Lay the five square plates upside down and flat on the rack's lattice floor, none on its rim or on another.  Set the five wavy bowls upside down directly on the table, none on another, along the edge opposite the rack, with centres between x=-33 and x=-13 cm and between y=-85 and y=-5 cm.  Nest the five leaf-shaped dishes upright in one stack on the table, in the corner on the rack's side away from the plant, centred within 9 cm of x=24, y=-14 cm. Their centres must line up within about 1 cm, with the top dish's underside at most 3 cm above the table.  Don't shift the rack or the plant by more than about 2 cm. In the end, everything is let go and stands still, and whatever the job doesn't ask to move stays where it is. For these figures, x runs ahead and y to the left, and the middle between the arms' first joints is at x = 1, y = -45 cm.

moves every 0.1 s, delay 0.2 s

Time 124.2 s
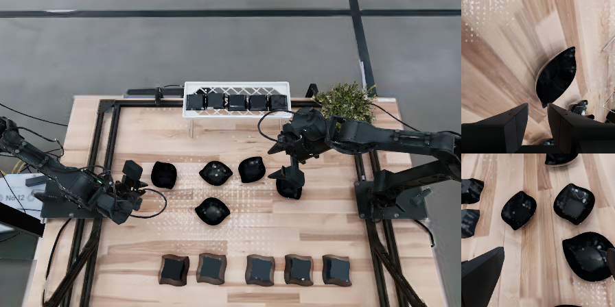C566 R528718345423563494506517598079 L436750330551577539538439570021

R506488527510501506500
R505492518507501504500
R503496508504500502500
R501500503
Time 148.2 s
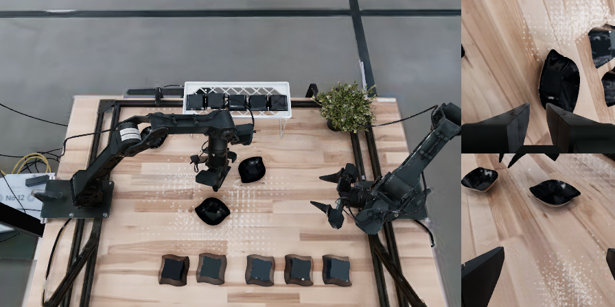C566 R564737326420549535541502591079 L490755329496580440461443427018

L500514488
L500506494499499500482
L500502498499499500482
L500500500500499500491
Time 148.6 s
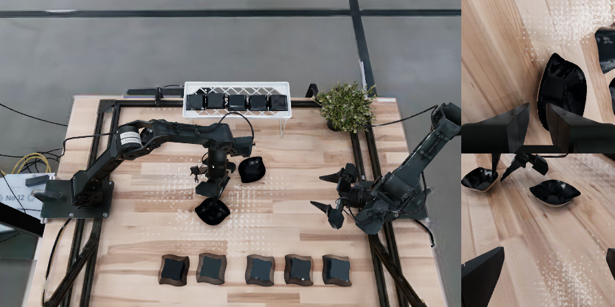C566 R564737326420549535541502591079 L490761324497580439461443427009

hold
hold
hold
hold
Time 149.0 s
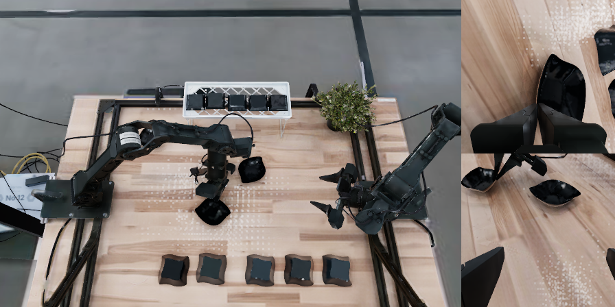C566 R564737326420549535541502591079 L490761324497579439462443427001

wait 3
L501492501
L500485500
L496474503502506496499
L492467506505512492499
L485473513510522487499
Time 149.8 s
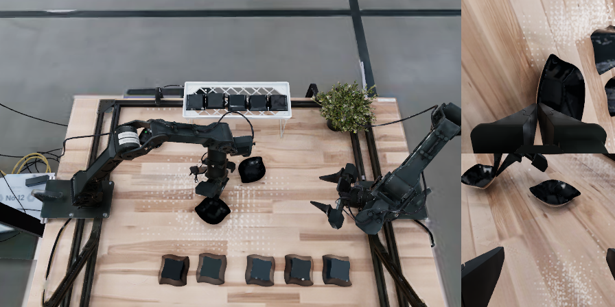C566 R564737326420549535541502591079 L489756324497580440461444427001

L480483517514528483499
L475488520516533483499
L475488521516536484499
L475488522516538487499
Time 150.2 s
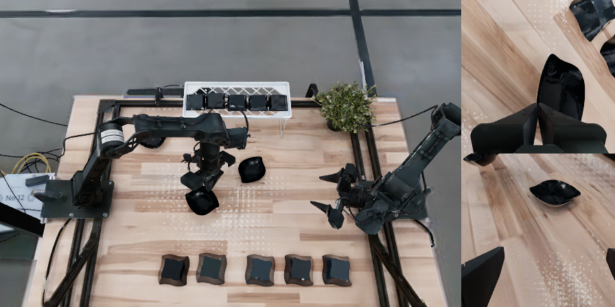C566 R564737326420549535541502591079 L483747331495590456426468441001

L473488523516538489499
L473491524516538491499
L473494524516539493499
L474496525516539495499
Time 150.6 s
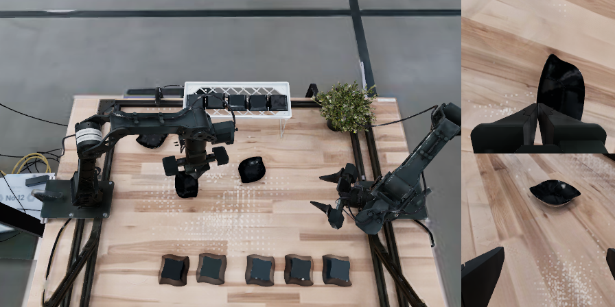C566 R564737326420549535541502591079 L472742340493597479402489484001

L474498526516539498499
L474501526516539501499
L474503526517539503499
L474505526516539507499
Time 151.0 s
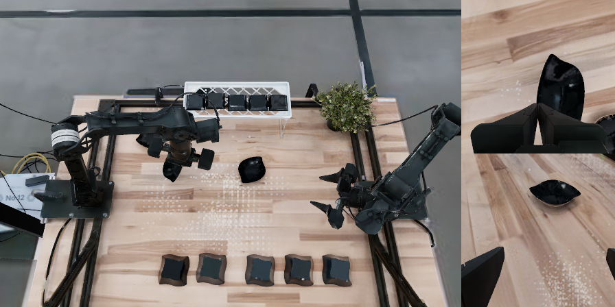C566 R564737326420549535541502591079 L462741350492600504407492536001

L474507526516539509499
L473509526515537512499
L473511525515537514499
L471511523515536518499
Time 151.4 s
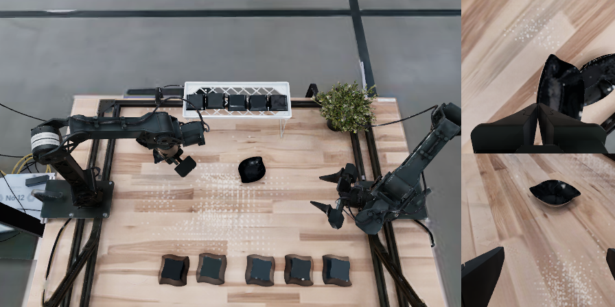C566 R564737326420549535541502591079 L452744360491595529441471576001

L470510522515534520499
L472507519513530520500
L474506516512526520500
L482512510508518515500
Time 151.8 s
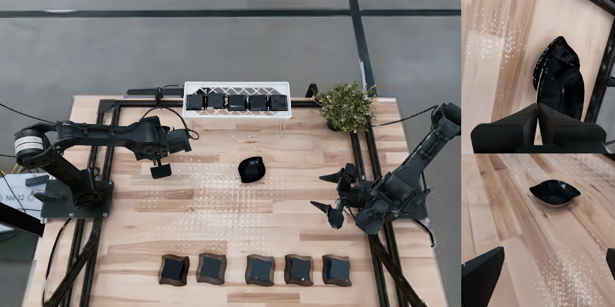C566 R564737326420549535541502591079 L439748368487585552492447585001

L489519507505510509500
L496519503502504504500
L499517501
L501509500
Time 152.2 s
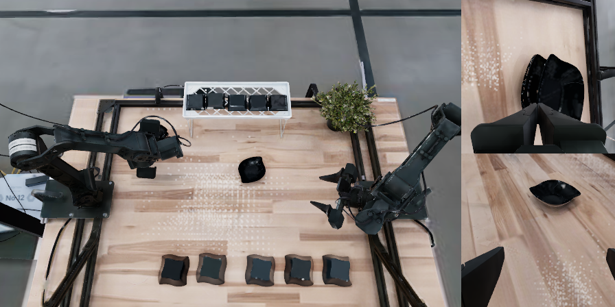C566 R564737326420549535541502591079 L434754371485578561515441579001

L500503500
hold
hold
hold
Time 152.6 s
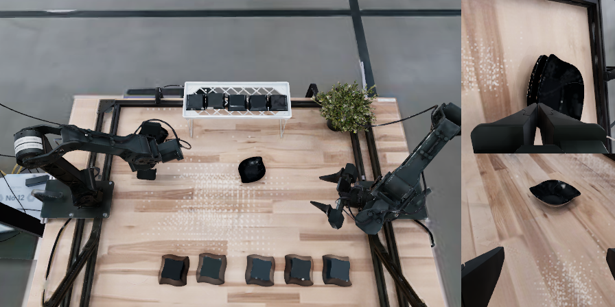C566 R564737326420549535541502591079 L434756371485578561515441579001

L500501499500500500514
L500500500500500500509
L500500500500500499506
hold
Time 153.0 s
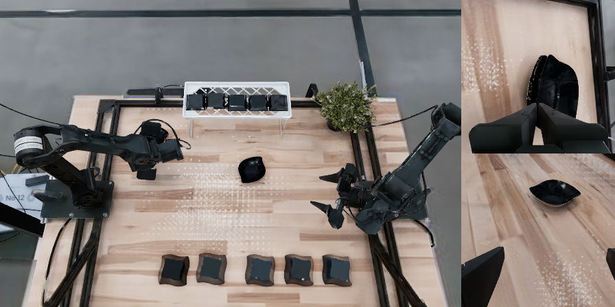C566 R564737326420549535541502591079 L434757371485578561515441579010

hold
hold
hold
hold
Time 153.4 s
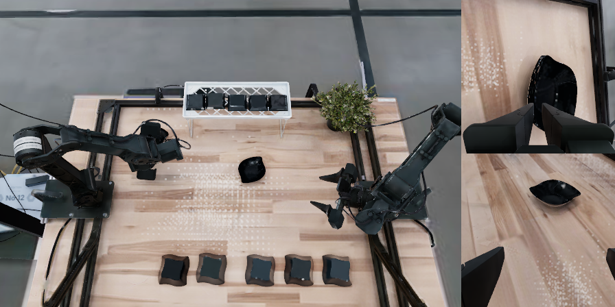C566 R564737326420549535541502591079 L434757371485578561515441579009

L502494495
L504490490
L510485484497503500510
L514483480494506501510
L528494481489515501506
L540505485485522501500
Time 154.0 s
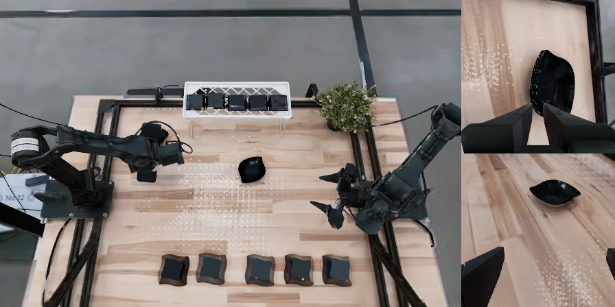C566 R564737326420549535541502591079 L437751365487580558518444581018

L552511487483531500500
L559511487483535497500
L561507487487538495500
L561504487490539493500
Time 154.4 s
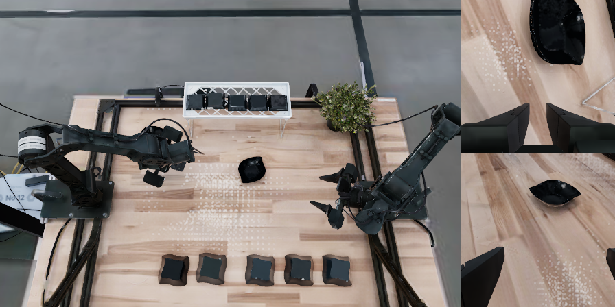C566 R564737326420549535541502591079 L456755359507592540549462579018

L559499488494539491500
L557496488496539489500
L555492488499539487500
L552490490502538486500
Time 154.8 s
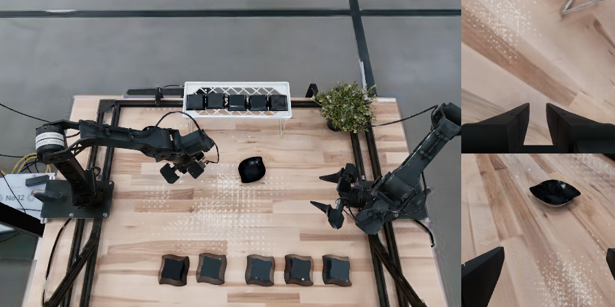C566 R564737326420549535541502591079 L479755354534592518579462547018

L546489491504534486500
L539488492506530486500
L526491494505521489500
L517493496504514493500
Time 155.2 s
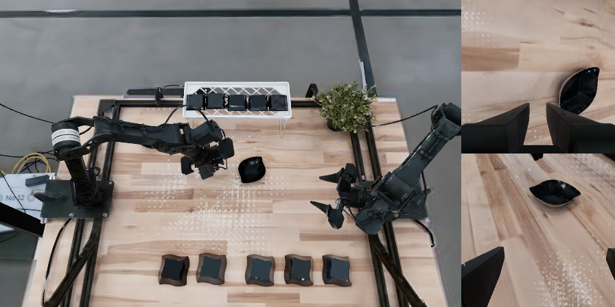C566 R564737326420549535541502591079 L497752351555583499583445505018

L508497498501506497500
L504498500
L501500500
hold
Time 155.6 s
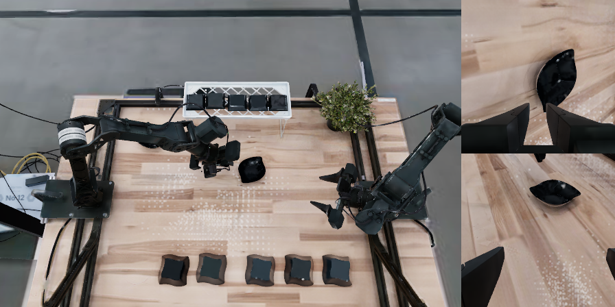C566 R564737326420549535541502591079 L501750350560580494579440494018

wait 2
L504506502
L508512502
L515519503
L519523501
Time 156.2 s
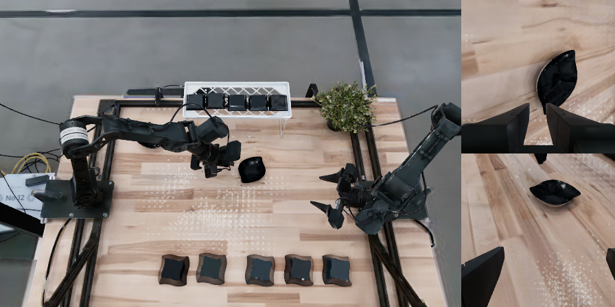C566 R564737326420549535541502591080 L503753350560580494580440494018

L516519501
L512514499
L506507499501500500481
L502502500501500500481
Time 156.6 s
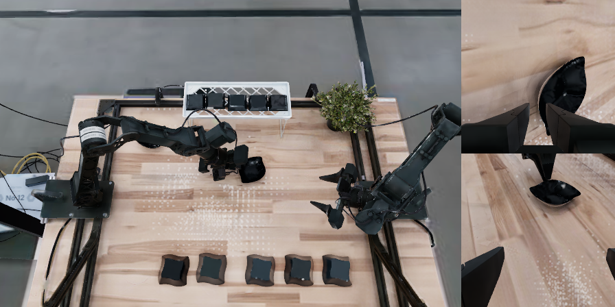C566 R564737326420549535541502591080 L509761350560580494580440494018

L500500501500500500492
hold
hold
hold
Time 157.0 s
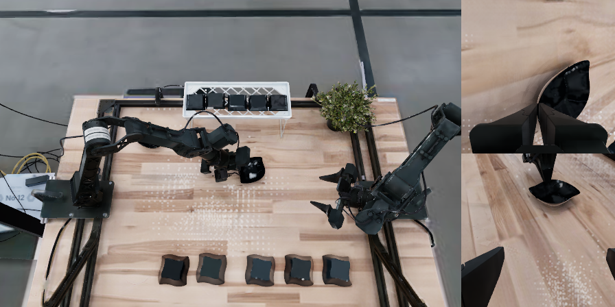C566 R564737326420549535541502591080 L509761350560580494579440494002

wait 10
L500493500
L500487500
L497476499498496502498
L493471497495491505498
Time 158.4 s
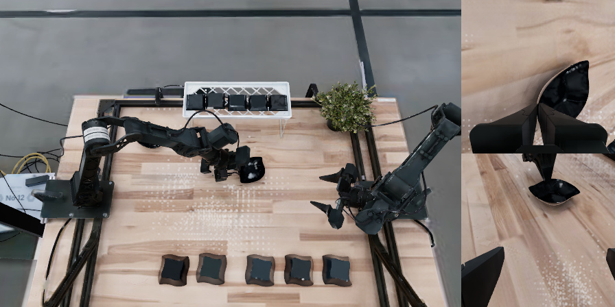C566 R564737326420549535541502591080 L509759350560580494580440494002

L485477494491481510498
L478485492488474513498
L472489491488468515498
L469488492489465515498
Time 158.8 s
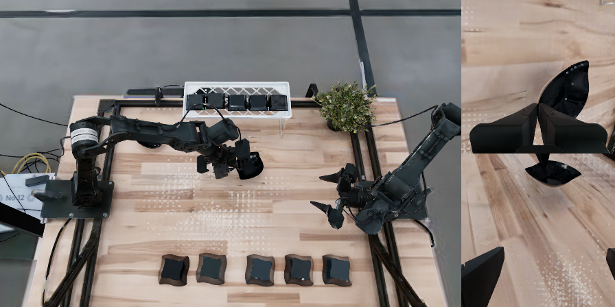C566 R564737326420549535541502591080 L504750348550586498585451518002

L465486494492463514498
L463485496494463513498
L462487501498462512498
L461489504500462511498
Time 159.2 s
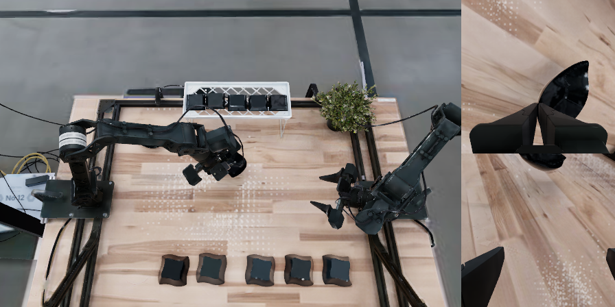C566 R564737326420549535541502591080 L491744345530595509572472563002

L461492511503461509498
L460494515505461508498
L460500520508461506498
L460503524510462505498
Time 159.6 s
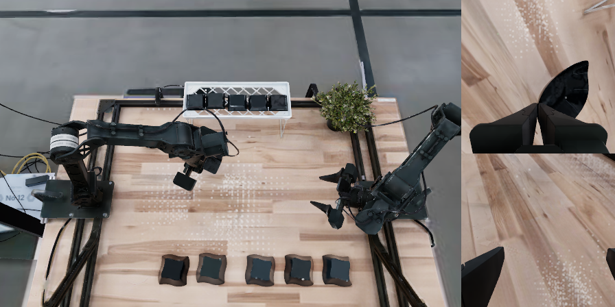C566 R564737326420549535541502591080 L476740349507597523533476591002

L460508528513462505498
L460512530514463504498
L458515531515464504498
L456515531516465503498
